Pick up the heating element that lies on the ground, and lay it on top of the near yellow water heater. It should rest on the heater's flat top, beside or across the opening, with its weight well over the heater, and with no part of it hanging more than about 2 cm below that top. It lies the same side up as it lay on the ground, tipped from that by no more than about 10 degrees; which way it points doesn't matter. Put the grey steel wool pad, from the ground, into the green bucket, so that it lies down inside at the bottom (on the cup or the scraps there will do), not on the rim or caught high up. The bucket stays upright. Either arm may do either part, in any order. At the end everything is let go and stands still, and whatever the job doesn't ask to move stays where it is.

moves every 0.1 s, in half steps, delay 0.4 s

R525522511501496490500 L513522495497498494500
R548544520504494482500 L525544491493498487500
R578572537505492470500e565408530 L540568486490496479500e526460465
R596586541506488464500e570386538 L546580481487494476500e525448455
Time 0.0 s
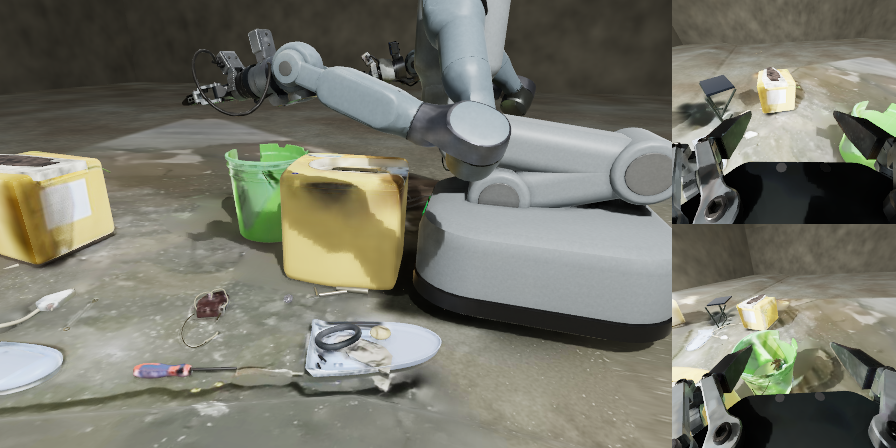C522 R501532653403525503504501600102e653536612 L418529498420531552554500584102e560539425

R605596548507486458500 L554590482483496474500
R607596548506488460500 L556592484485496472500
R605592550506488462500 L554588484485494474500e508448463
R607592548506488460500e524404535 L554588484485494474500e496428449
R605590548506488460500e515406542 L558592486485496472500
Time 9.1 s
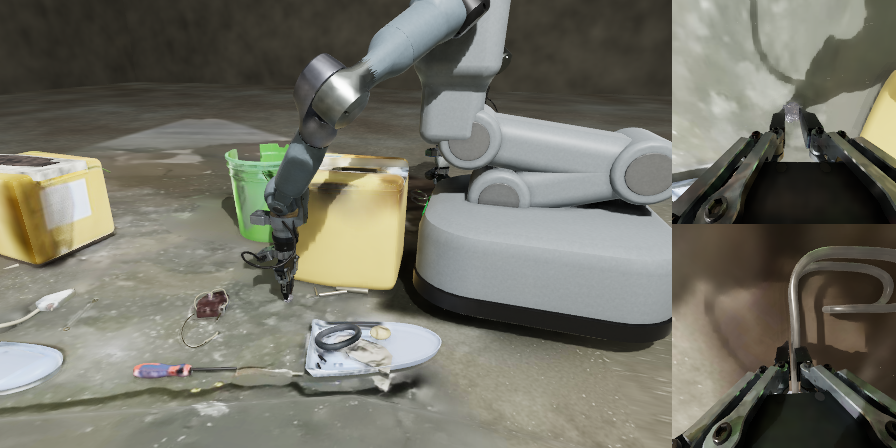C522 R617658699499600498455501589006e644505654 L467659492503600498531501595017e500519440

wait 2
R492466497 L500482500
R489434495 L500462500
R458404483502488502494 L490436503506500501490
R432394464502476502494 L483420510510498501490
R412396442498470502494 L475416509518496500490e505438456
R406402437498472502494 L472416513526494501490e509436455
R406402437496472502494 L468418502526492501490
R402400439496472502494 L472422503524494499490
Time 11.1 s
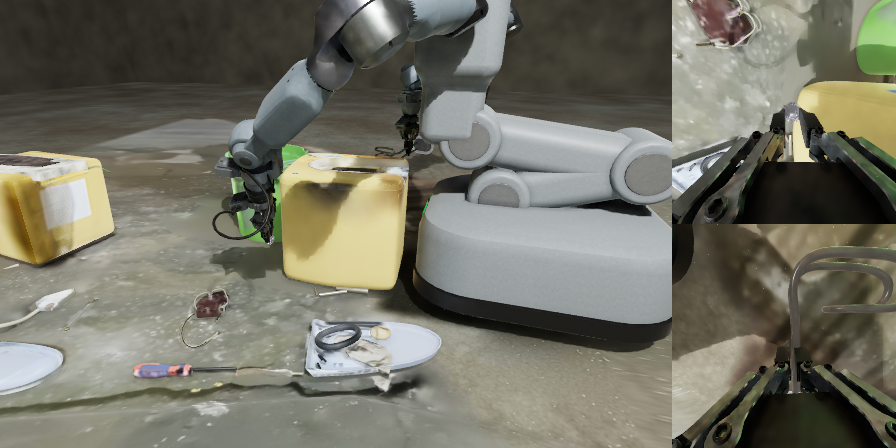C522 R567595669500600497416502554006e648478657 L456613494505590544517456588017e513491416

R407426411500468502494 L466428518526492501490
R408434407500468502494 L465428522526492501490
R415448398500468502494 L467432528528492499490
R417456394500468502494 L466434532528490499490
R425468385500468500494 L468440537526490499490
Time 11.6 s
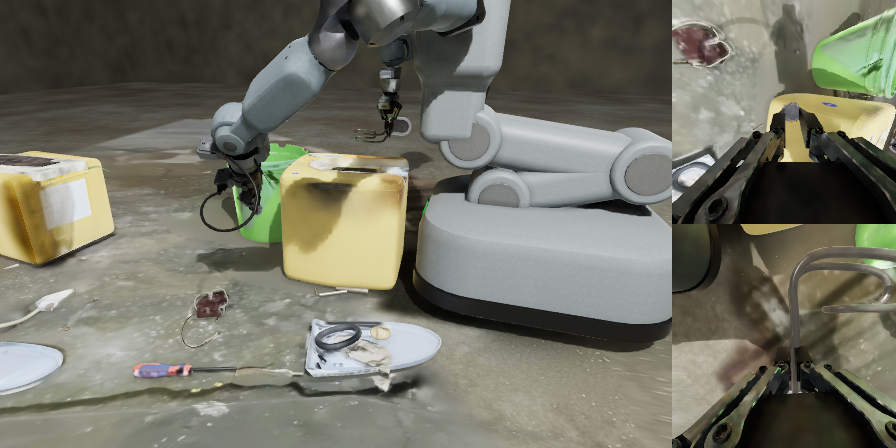C522 R544574651501600497405501532006e631479666 L449595500501576565511436576017e515485414

R427478383500470500494 L469438545528492501490
R431488379500470500494 L466440551528492501490
R429494381500472502494e309368466 L468446553526492501490
R429496381502474502494e302334433 L469450557526494501490
R427494401508474501494e311356410 L471450559526494499490
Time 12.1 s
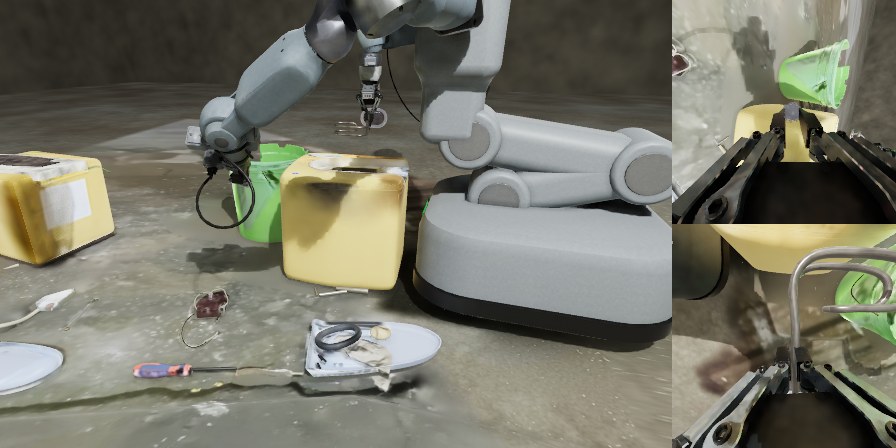C522 R524565623502600497400502506006e597471673 L442579510497558582505418558017e514483415

R422494407510472503494e341430408 L471454561526492499490
R426498387502474502494 L473456561526492501490
R428498375500472502494 L475460564524494501490
R426500375498472502494e388476389 L475460564524494499490
R436514374498472500494e397480380 L473456563526492499490
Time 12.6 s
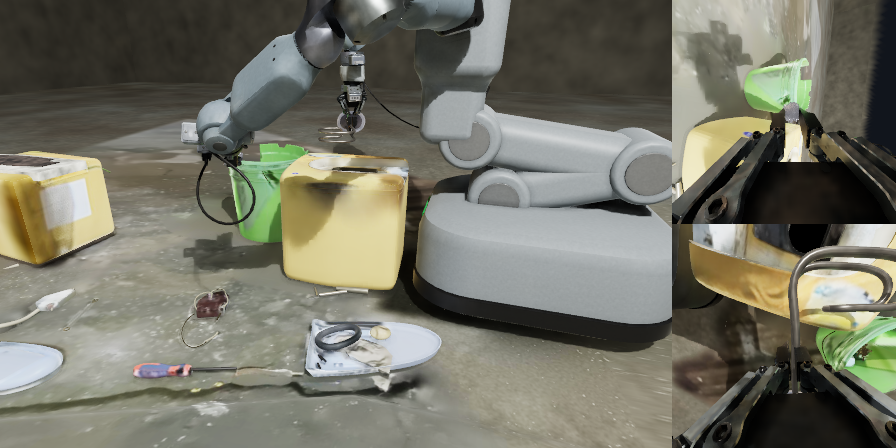C522 R506565593502600498402502482006e554451660 L435567525491537593501407537017e509486418

R435526382500472502494 L473458563526492499490
R454534406500480500494 L480466550520494500490
R470530426498486500494 L484474538514496502490
R486516462498492500494 L488484517508498501490
R496504483e492498483 L495492507
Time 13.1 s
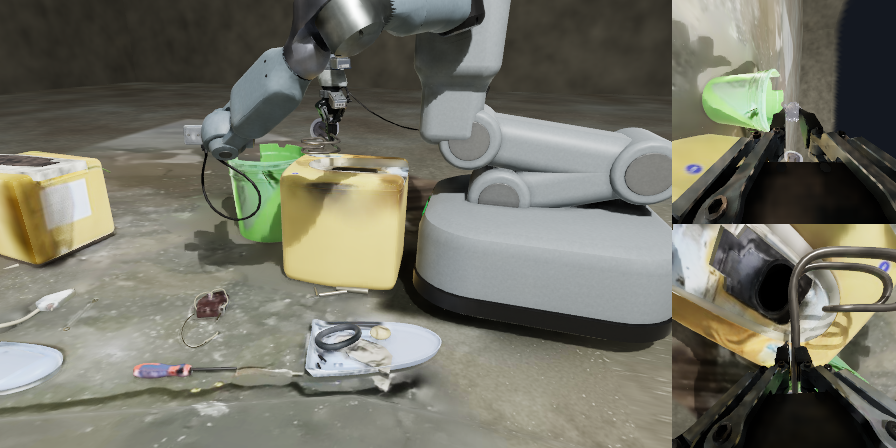C522 R492567564502600498408501460006e528447638 L429558541486518597498402517017e503489423

R499496494e499492492 L496496498
R498496496 L498494498
R498498496 L498494500
R500498496 L498494500
R500498496 L496494500
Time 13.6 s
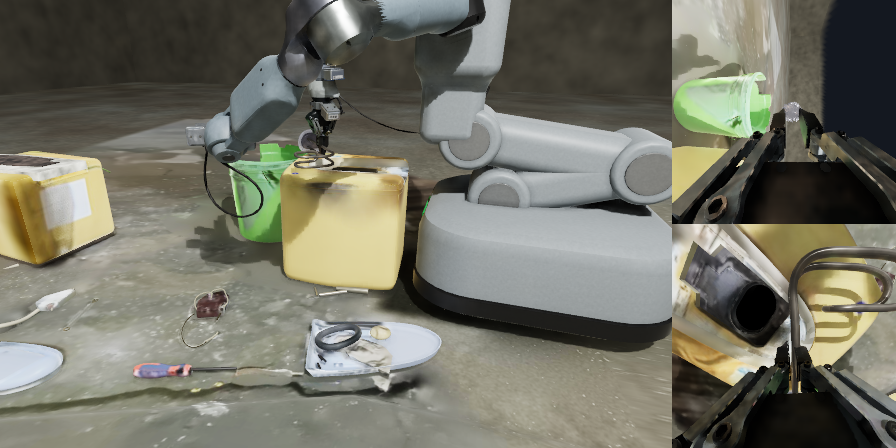C522 R487573553502600498412501452006e519451626 L427555547484510598497400509017e500492427

R500498496 L498494500
R500498496 L498494500
R500498496 L498494500
R500498496 L498494500
R500498496 L498494500
R500498496 L498496500
R498498496
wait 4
